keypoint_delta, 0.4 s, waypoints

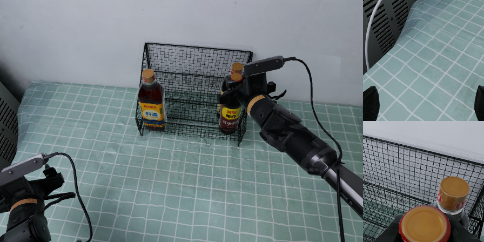R 140 483 442, -21 42 88, 97 -4 25, 29. L -370 580 214, -46 54 70, 85 6 52, 75. Camera 780, 0 84 55, 100 0 0

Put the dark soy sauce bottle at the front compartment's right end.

R501524499551512507495516487 L500500500504500502496500498
